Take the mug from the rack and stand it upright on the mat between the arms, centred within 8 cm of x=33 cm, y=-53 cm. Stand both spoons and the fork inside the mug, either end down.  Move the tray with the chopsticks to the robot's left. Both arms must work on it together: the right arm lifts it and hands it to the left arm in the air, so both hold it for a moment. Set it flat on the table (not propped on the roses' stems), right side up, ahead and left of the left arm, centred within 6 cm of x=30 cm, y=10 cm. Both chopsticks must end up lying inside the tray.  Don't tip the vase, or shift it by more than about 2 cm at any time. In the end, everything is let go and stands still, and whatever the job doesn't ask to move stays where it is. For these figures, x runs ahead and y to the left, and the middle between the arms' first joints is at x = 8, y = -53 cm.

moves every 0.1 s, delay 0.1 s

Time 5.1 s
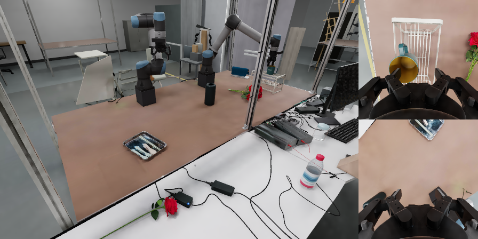C531 R469582596500600499400500507085 L747635754500600500422500437085

L501514500
L500506500
hold
L500496500
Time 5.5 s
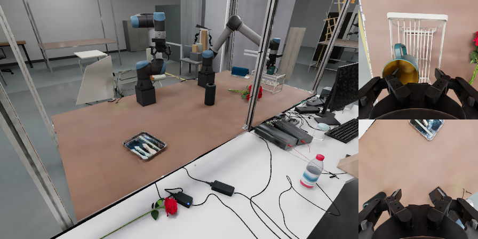C531 R469582596500600499400500507085 L748641754500600500422500437085

L500494500
L500494500
L500494500
L501495500
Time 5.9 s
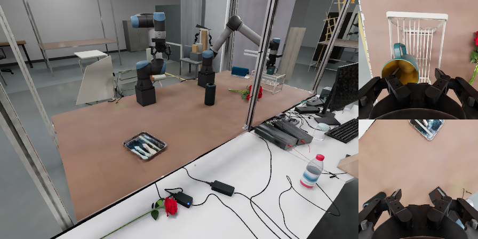C531 R469582596500600499400500507085 L747641754500600500422500437085

L501496500
L501497500
hold
hold
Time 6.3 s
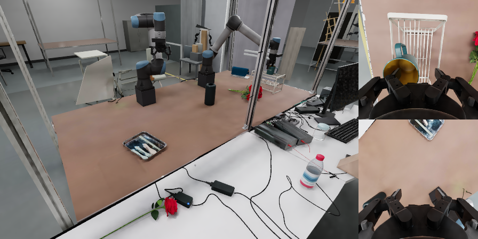C531 R469582596500600499400500507085 L747640754500600500422500437085

hold
hold
hold
L500501500500500500460
L500501500500500500460
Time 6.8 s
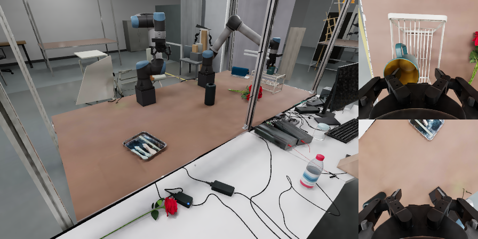C531 R469582596500600499400500507085 L748640754500600500422500437085

L500501500500500500460
hold
L500501500500500500460
L499501500500500501460
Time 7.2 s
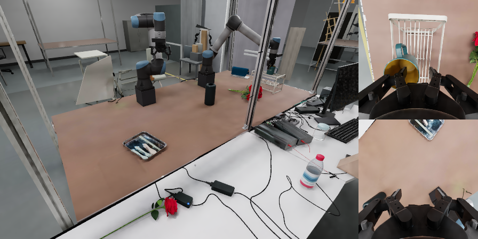C531 R469582596500600499400500507085 L748640754500600500422500437051

L499501500500500501460
L499501500500500501460
L500501500500500500464
L500500500500500500478
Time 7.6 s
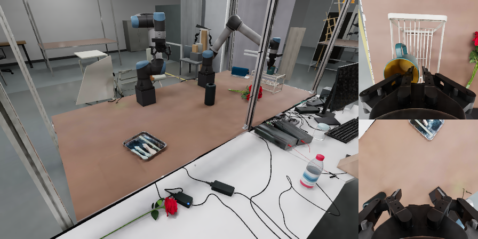C531 R469582596500600499400500507085 L748640754500600500422500437015

L500488500500500500492
L499476499500500500493
L488457495500500500493
L477440491
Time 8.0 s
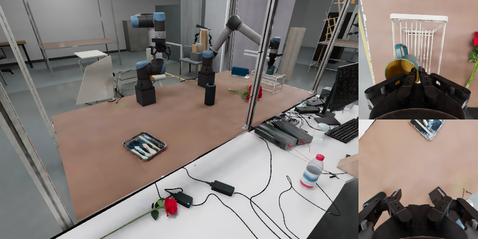C531 R469582596500600499400500507085 L747638755500600500422500437006

L461432485
L448429480
L455446483
L449447481
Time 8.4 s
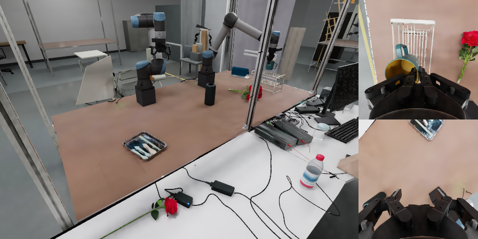C531 R469582596500600499400500507085 L740623752500600500422500437006

L445447480
L438443477
L450454481
L446452480
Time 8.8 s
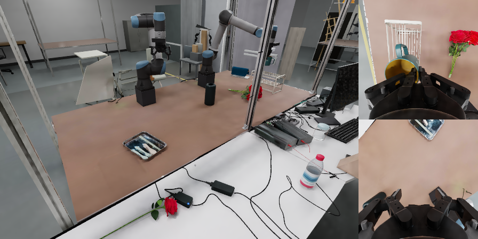C531 R469582596500600499400500507085 L728611747500600500422500437006

L444450480
L437444478
L449455482
L463468487
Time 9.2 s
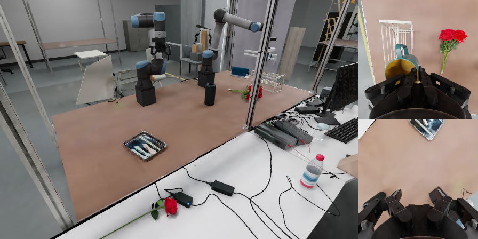C531 R469582596500600499400500507085 L715599742500600500422500437006

L478482492
L488491495
L495496498
hold
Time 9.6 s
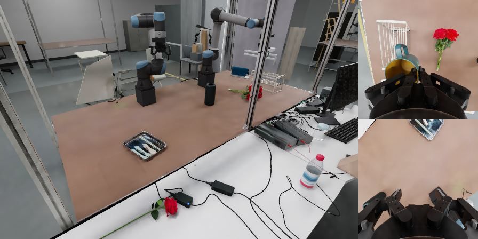C531 R469582596500600499400500507085 L707592740500600500422500437006

L503502500
L504503501
L504503501
L504503501
L503502501
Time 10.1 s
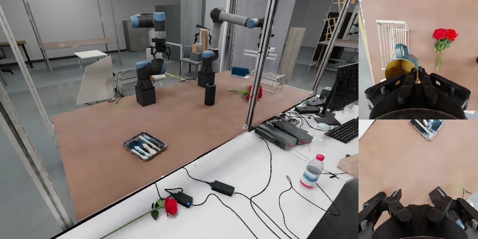C531 R469582596500600499400500507085 L707592739500600500422500437006

L503501501
hold
hold
hold
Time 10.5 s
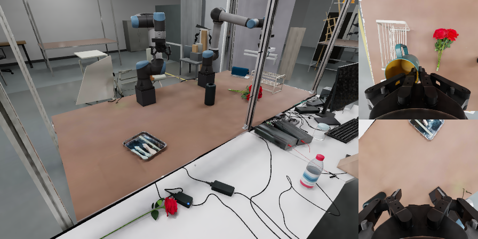C531 R469582596500600499400500507085 L708593739500600500422500437006

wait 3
L498500497
L494502487
L487505471
L477508452
L466512432
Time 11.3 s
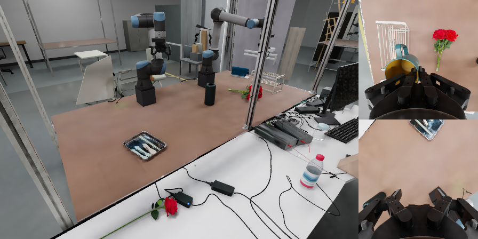C531 R469582596500600499400500507085 L707593737500600500422500437006

L453515414501501501494
L438518398
L421521387
L434518410
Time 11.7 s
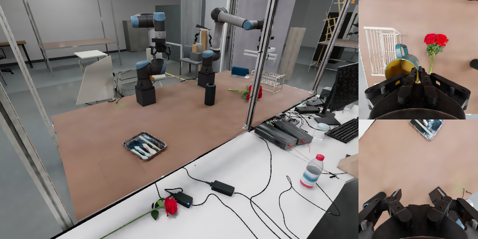C531 R469582596500600499400500507085 L698596718500600500422500438006

L420521407
L405523404501500500494
L421519424
L401522418
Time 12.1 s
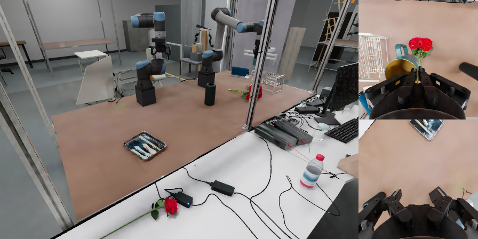C531 R469582596500600499400500507085 L680600694500600501422500438006

L382524417502500500494
L402520435
L382523434
L411518454
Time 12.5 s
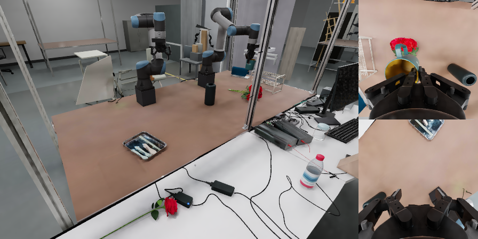C531 R469582596500600499400500507085 L656605674500600501422501438006

L388521453
L367524456501500499494
L388520466
L369523471
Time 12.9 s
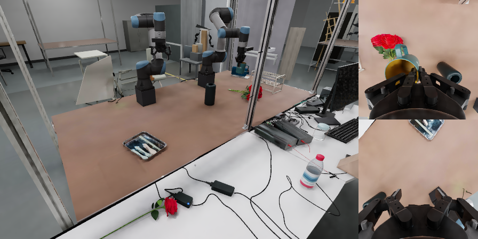C531 R469582596500600499400500507085 L630609661500600502422501437006

L403517482
L384520487501500499494
L369522495
L392519499
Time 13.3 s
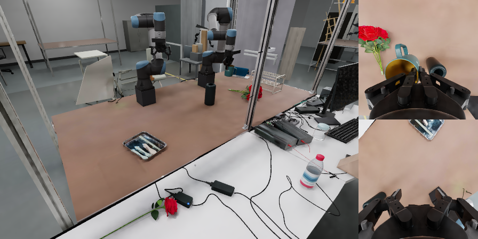C531 R469582596500600499400500507085 L603613655501600502422502437006

L379521507501500499494
L375521516501501498494
L400517516
L395518523
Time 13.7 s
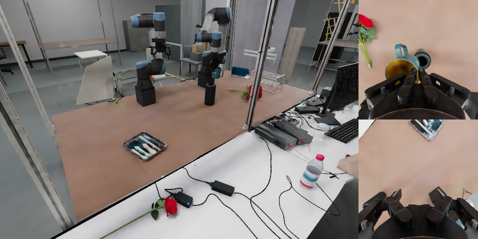C531 R469582596500600499400500507085 L575618655502600503422503437006

L397518530
L396519535
L401519539501500498494
L412517539
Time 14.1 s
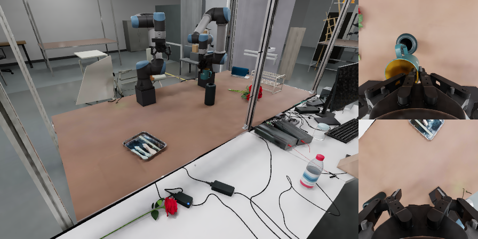C531 R469582596500600499400500507085 L550622660503600503422504438006

L429514535
L449511528
L468508519
L481505512
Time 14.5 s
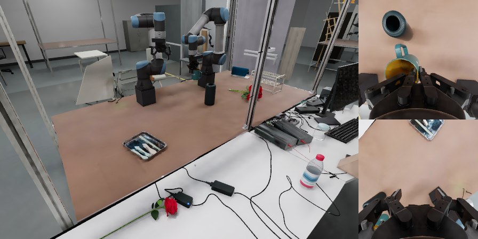C531 R469582596500600499400500507085 L532625667504600503422505438006

L490504508
L495503505
L497503504
L498502503
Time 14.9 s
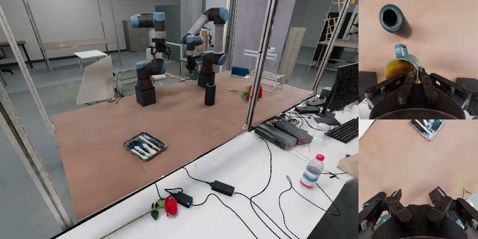C531 R469582596500600499400500507085 L528625669504600503422505438006

L499502503
L499502502
hold
hold
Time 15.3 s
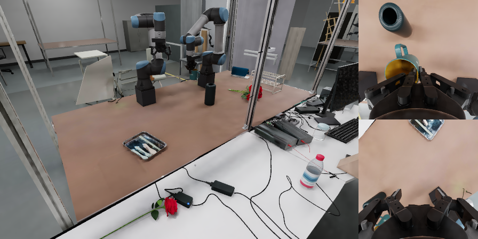C531 R469582596500600499400500507085 L528626670504600504422506438006

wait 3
L499505498
L497522495
L495547492
L494575490
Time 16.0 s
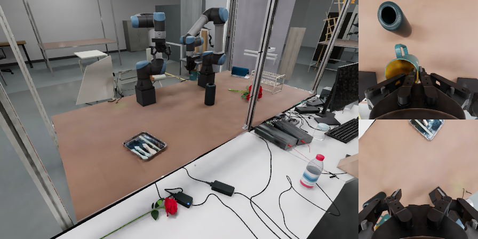C531 R469582596500600499400500507085 L527628670504600504422506438006

L495599491
L499615495
L504621500
L510616506
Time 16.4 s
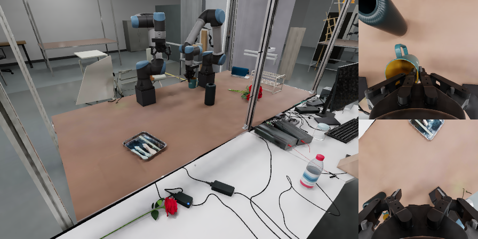C531 R469582596500600499400500507085 L526649667504600504422506438006

L513601510
L513577510
L510550508
L507529504
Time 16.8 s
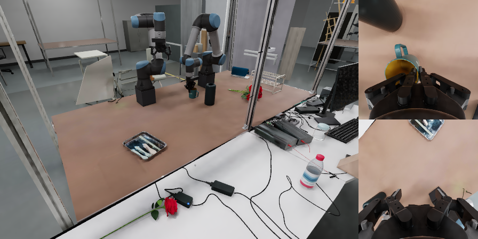C531 R469582596500600499400500507085 L528674669504600504422506438006

L505515502
L503507500
L503503500
L502501499
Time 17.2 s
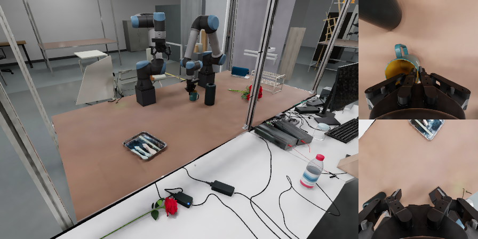C531 R469582596500600499400500507085 L528679670504600504422506438006

L502501499
hold
hold
hold
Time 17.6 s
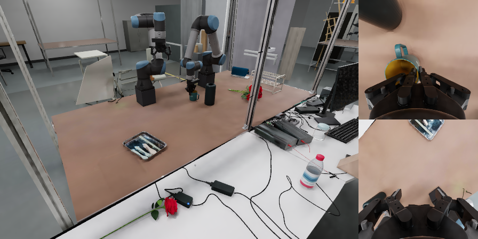C531 R469582596500600499400500507085 L529680670504600504422506438006

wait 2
L500499500499500500522
L499499500499500500522
L499499500499500500522
L499499500500500500522
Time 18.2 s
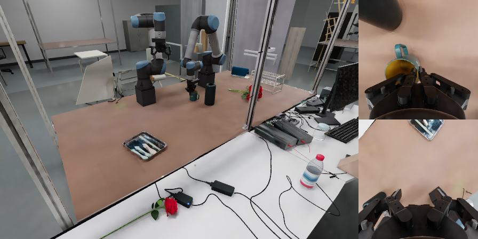C531 R469582596500600499400500507085 L529680670504600504422506438010

L499499501500500500514
L499498501
L499487501
L499476500
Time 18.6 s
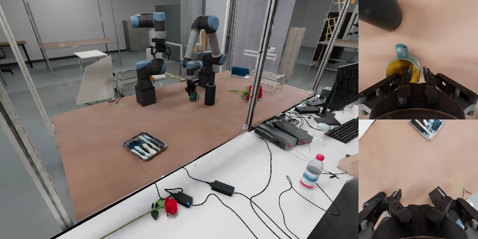C531 R469582596500600499400500507085 L529680670504600503422505438028

L504455502
L509438504500500501500
L526432510499500502500
L543433516498500503500
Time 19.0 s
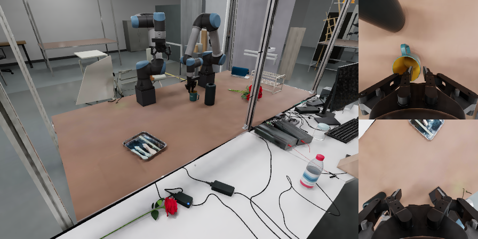C531 R469582596500600499400500507085 L530670670504600503422505438028

L557437521497500504500
L567441524497500504500
L554457520498500503500
L556458521498500503500
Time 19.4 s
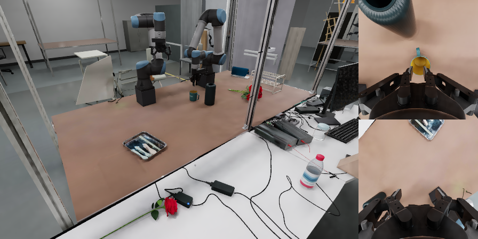C531 R469582596500600499400500507085 L541654675501600501422502438028

L558458522497500504500
L564454524497500504500
L569450526497500505500
L554461520498500504500
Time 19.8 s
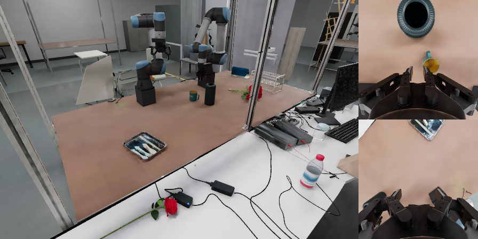C531 R469582596500600499400500507085 L555644680498600498422498438028

L556460521498500504500
L558459522498500504500
L564454524497500504500
L569450526497500504500
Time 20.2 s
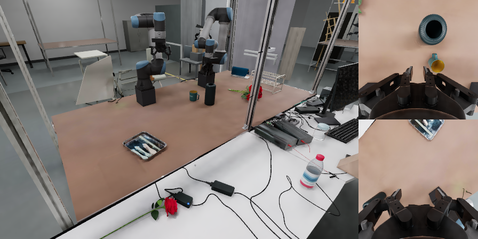C531 R469582596500600499400500507085 L569633685495600496422494438028

L554461521497500503500
L555460522498500503500
L557458522497500504500
L563453524497500504500
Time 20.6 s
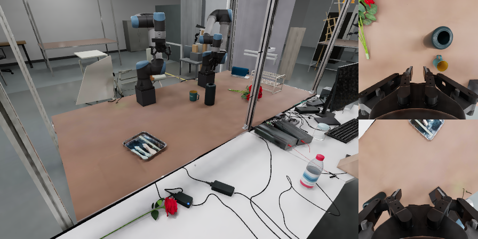C531 R469582596500600499400500507085 L583623691492599494422490438028

L568448526497500505500
L553459520497499504500
L555457521497499504500
L557456522497499504500
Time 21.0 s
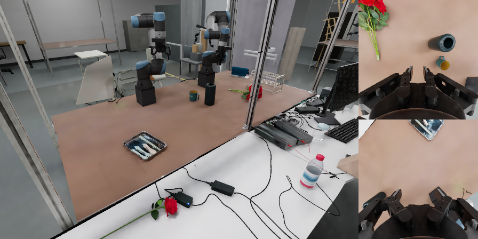C531 R469582596500600499400500507085 L597612697489599491422486439028

L563452523497500504500
L568448525497500504500
L553459520497500503500
L555457521497500504500
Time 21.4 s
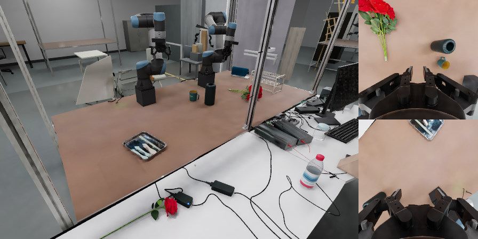C531 R469582596500600499400500507085 L612601702486598489423482439028

L557456522497500504500
L563451524497500504500
L568448526497500505500
L554459520497500504500
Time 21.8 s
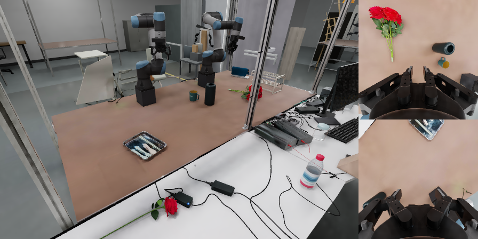C531 R469582596500600499400500507085 L625590708483598486424478439028

L555458521497500504500
L557457521497500504500
L545466517498500503500
L533475512
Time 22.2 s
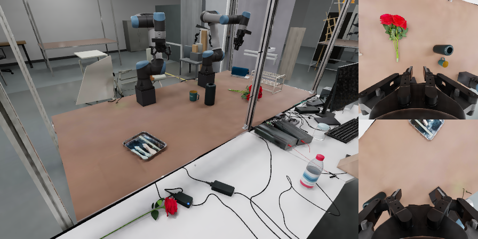C531 R469582596500600499400500507085 L638580713480597484424474440028

L520486508
L511493504
L506497502
L503498501
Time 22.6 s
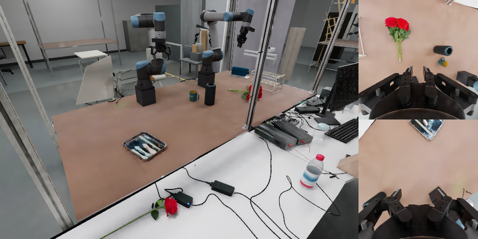C531 R469582596500600499400500507085 L644575715478596483425473440028

L502499500
hold
hold
hold
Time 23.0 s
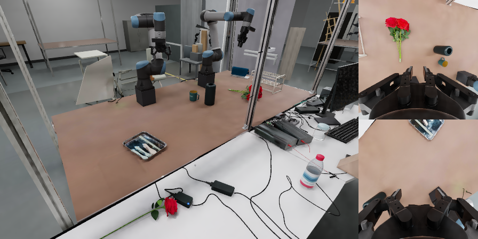C531 R469582596500600499400500507085 L645575716478596483425472440028

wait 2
R500500500500500500460
R500500500500500500460
R500500500500500500460
hold
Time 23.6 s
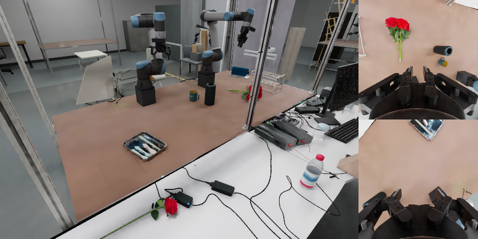C531 R469582596500600499400500507079 L645575715478596483425472440028

R500500500500500500460
R500500500500500500471
R500500500500500500484
R500500500500500500485
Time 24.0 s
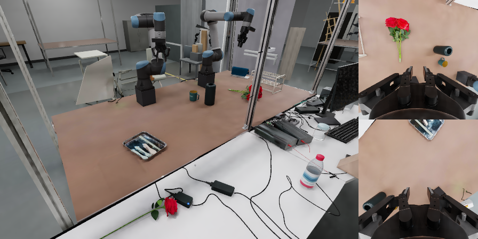C531 R469582596500600499400500507040 L645575715478596483425472440028

R500500500500500500495
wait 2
R501501497
R502503487499498499500
R505508472498497497500
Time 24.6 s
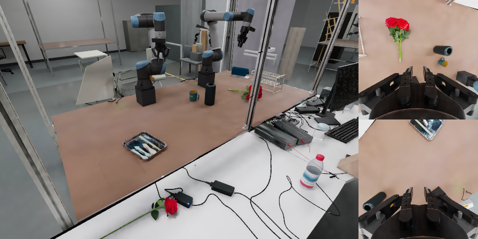C531 R469582595500600499400500507030 L645575715478596483425472440028

R508514453497494496500
R510521433496492494500
R510529415495490492500
R509538399493487491500
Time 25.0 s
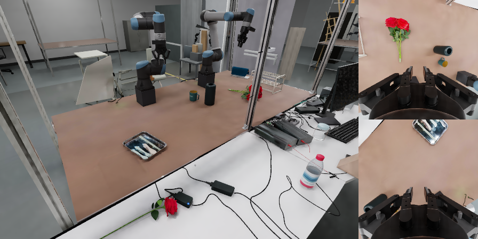C531 R471585586503600497400503502030 L645575715478596483425472440028

R506548385491485490500
R501558375489483490500
R499548402491487492500
R493556399490486492500
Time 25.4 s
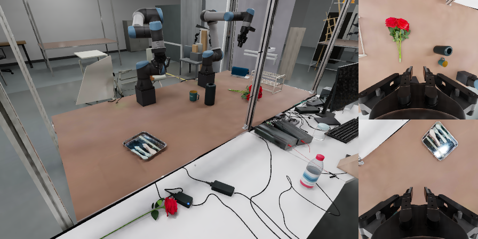C531 R473596560511599492401511490030 L645575715478596483425472440028

R488565396489485493500
R481578387486483493500
R483564410488486494500
R478573410487485494500
